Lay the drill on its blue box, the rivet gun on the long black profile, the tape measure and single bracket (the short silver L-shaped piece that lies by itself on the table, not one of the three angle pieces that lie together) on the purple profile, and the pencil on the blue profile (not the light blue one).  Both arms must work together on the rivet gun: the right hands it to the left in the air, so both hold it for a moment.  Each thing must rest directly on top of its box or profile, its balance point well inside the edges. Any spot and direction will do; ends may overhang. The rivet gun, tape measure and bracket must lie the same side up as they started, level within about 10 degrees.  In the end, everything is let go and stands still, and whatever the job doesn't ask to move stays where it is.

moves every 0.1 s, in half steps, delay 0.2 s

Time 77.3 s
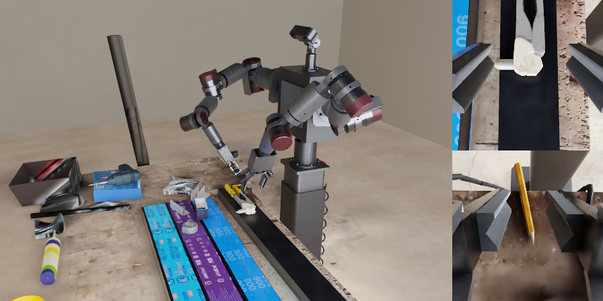C520 R517711728547586518534501406031e485622773 L523682640482587547594501534061e579565567

R500516500
R500516500
R502514501
R502510501
R500506500
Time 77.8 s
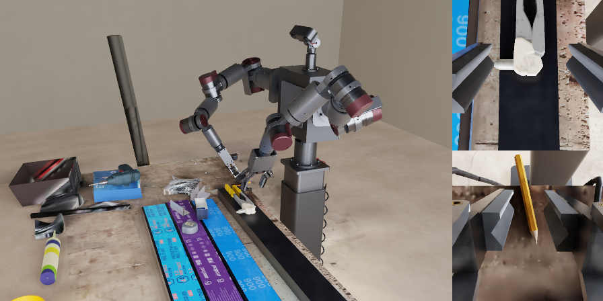C520 R517714728547586518532501405026e485624773 L523682640482587547594501534061e579565567

hold
hold
R500502500
R500504500
hold
R500502500
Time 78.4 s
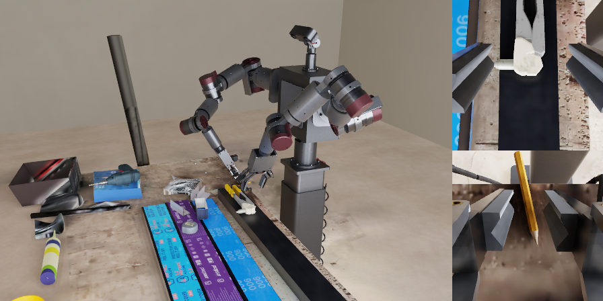C520 R517715728547586518532501405026e485625773 L523682640482587547594501534061e579565567

R500502500e501512503
R500504500e501514503
R499504502
R500502500
R500502500
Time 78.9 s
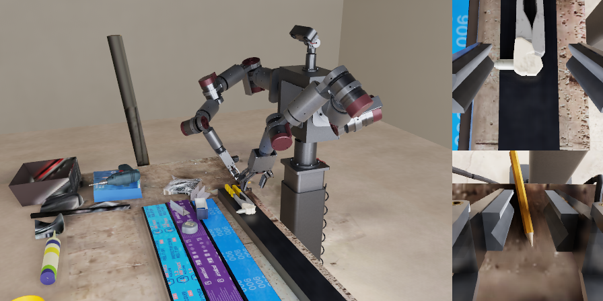C520 R518716727547587517533501406026e486626773 L523682640482587547594501534061e579565567

R500504500
hold
hold
R499504502
R499504502
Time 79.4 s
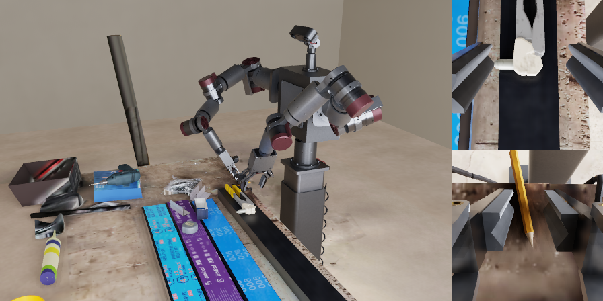C520 R518716727547586517533500406026e486626773 L523682640482587547594501534061e579565567

R500500500
hold
R500500500
R498498499
hold
R498498499
hold
R500498500500500500474
R500500500500500500474
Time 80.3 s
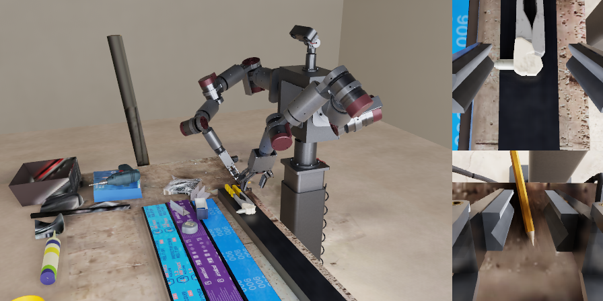C520 R517716727548586517533501406026e486626773 L523682640482587547594501534061e579565567

R497500501500500500486
R497500501500500500494
R498500499500500500494
R500500500500500500494
R500494500
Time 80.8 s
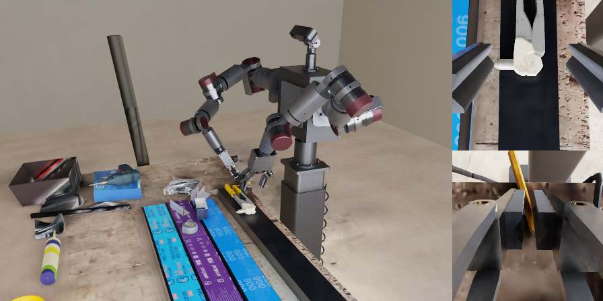C520 R517716727548586517533501406007e486626773 L523682640482587547594501534061e579565567

R499488497
R499474485500506500494
R497462471498512499494
R497450450498520499494
R495444437498528499494
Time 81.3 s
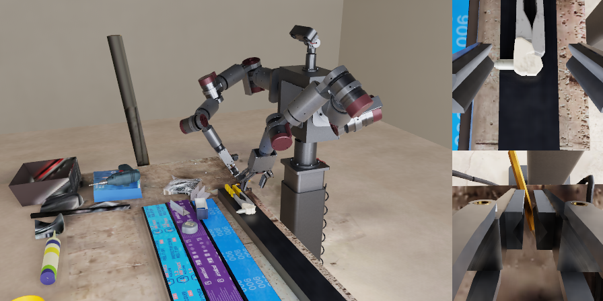C520 R517713725548586516530501405007e487624772 L523682640482587547594501534061e579565567

R494440428498530499494
R495440424498530499494
R499442427498528499494
R498448434498526499494
R502464454498518499494
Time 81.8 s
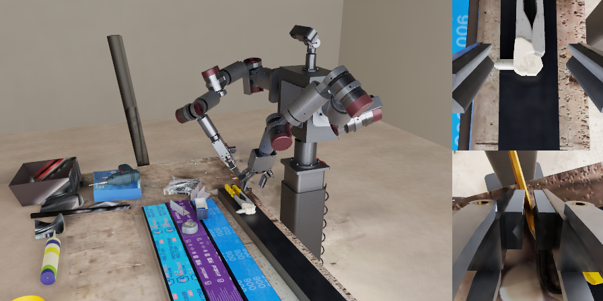C520 R515698709551586502503500400007e491615766 L523682640482587547594501534061e579565567

R502476471498510499494
R501488485
R502496494
hold
hold
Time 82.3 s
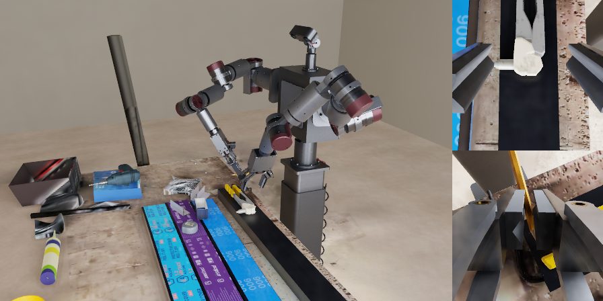C520 R515691700551586495491499400007e497608762 L523682640482587547594501534061e579565567

hold
R498500495499502502494e500500500
R487502483499506504494e497500501
R475504468495514509494e494500504
R466504452494520511494e489502507
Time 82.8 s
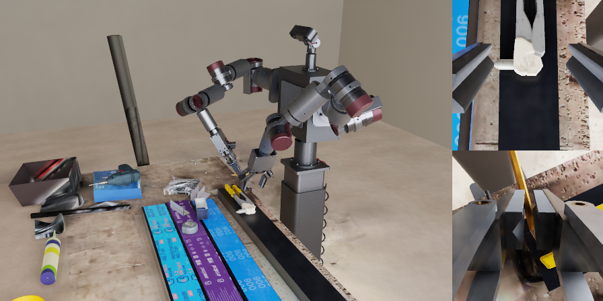C520 R515692700551586494490499401007e497608761 L523682640482587547594501534061e579565567

R456504440491524514494e489498507
R454500433489530513494e485498512
R455498429488534510494e482496515
R459496432487536506494e488488510
R465492432488538504494e485486512
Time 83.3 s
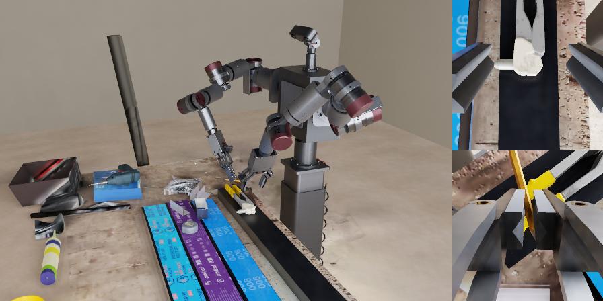C520 R505692684538590477468490406007e494609763 L523682640482587547594501534061e579565567

R471494439489538500494e483488513
R477498447491540495494e483490513
R479502458493540491494e479488516
R479508469494542487494e477486517
R474512482497542486494e479484518
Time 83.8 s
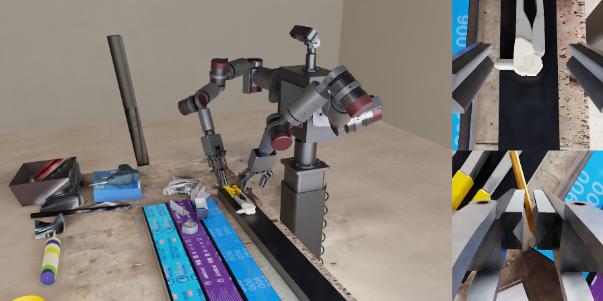C520 R497692668525587457434483427007e490606767 L523682640482587547594501534061e579565567

R467516490499542485494e482484515
R465520498501542485494e485486512
R463522504501540485494e485486512
R461520507500534487494e488486510
R465516509501528490494e491488507
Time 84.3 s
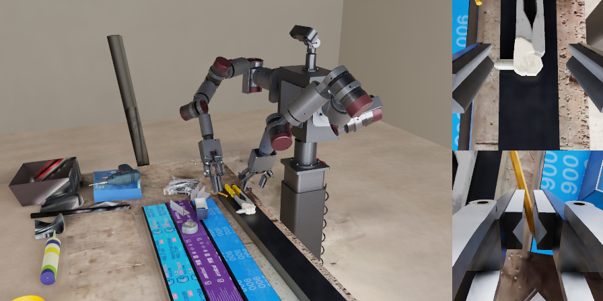C520 R490696664518583447409493459007e485603770 L523682640482587547594501534061e579565567

R472512507500522494494e494492506
R483506505501512498494e496496505
R493502502e499498502
hold
hold
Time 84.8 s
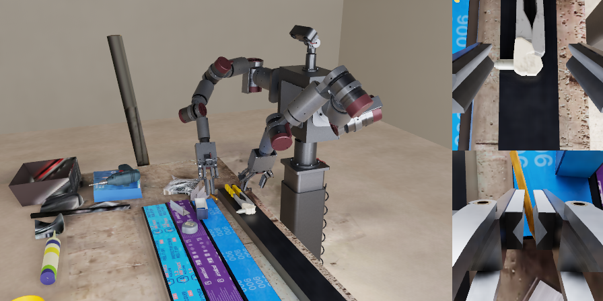C520 R483699665512582445402500478007e483601772 L523682640482587547594501534061e579565567

hold
hold
R497502497
R495502496
R494506492499500497494
R492508487
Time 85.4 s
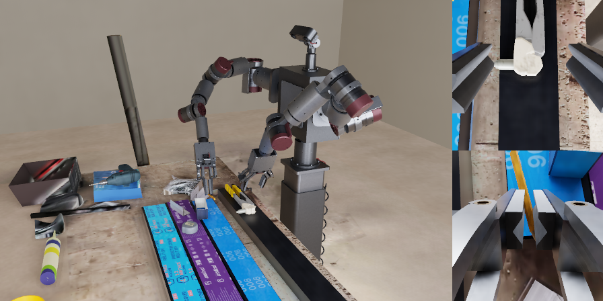C520 R481699665511582444402499479007e483601772 L523682640482587547594501534061e579565567

R495512485
R497512484
R500514489e511540493
R502518494e507536498
R496518501
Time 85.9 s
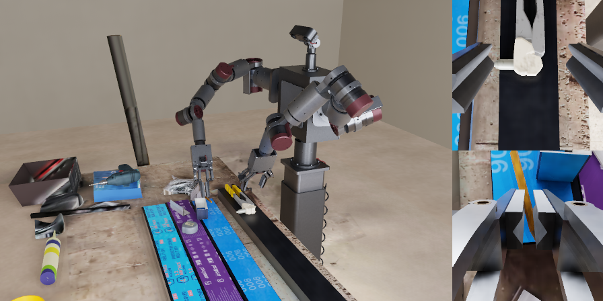C520 R479701661511582444402499479007e486608769 L523682640482587547594501534061e579565567

R502514501
R500510500
R500506500
R502504501500502500514
R502500501500502500514
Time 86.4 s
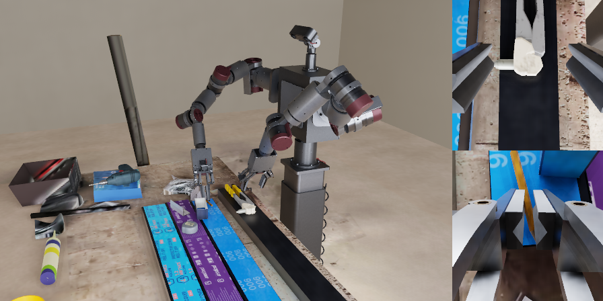C520 R479704661512582444402500479007e487613769 L523682640482587547594501534061e579565567

R500500500500500500511
Re503508499
hold
hold
hold
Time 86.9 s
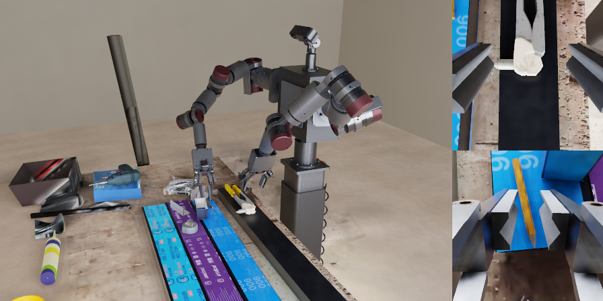C520 R480704660512582444402500480019e487613769 L523682640482587547594501534061e579565567

R500490500
R500482500
R499464504500500500511
R499450510500500500511
R493440525499500502520
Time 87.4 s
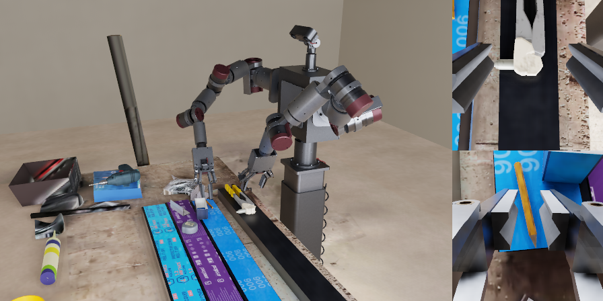C520 R481702661512582444402500480021e486610770 L523682640482587547594501534061e579565567

R490440541499500502514
R486440552499500502522
R487442559499500502515
R488446557497500501513e466446564
R486448550497500501506e472454560
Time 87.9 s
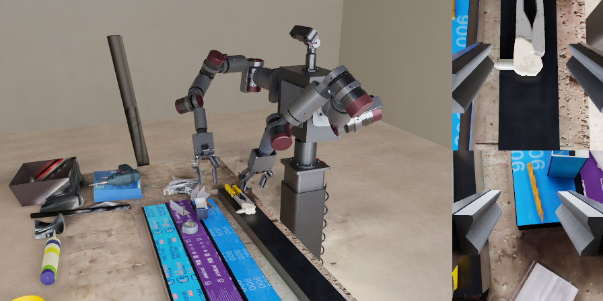C520 R481689671513583445402502479050e478596779 L523682640482587547594501534061e579565567

R490460535
R493472521
R497484508
R498492499
R499496496
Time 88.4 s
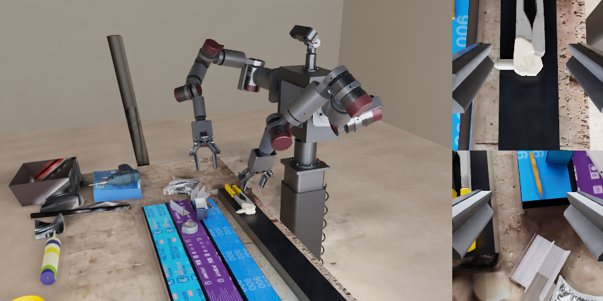C520 R480680682513582445402502480059e473586790 L523682640482587547594501534061e579565567

R499496496
hold
hold
hold
hold
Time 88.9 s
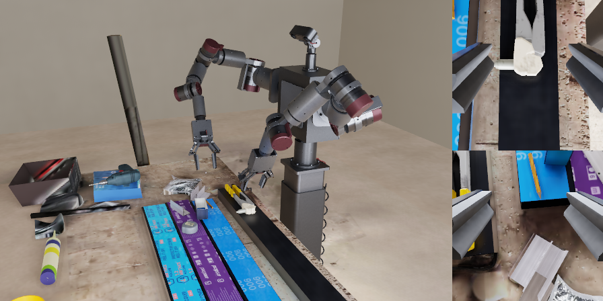C520 R479680682512582445402501479059e473585791 L523682640482587547594501534061e579565567

hold
hold
hold
hold
hold
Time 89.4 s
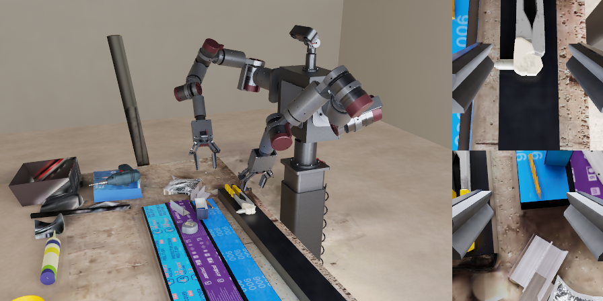C520 R479680682512582444402501479059e473585791 L523682640482587547594501534061e579565567

hold
hold
hold
hold
hold
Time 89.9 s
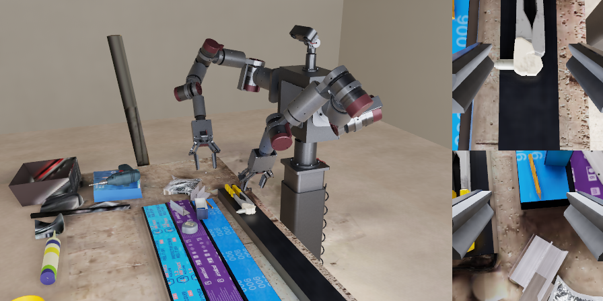C520 R479680682512582444402501479059e473585791 L523682640482587547594501534061e579565567

done
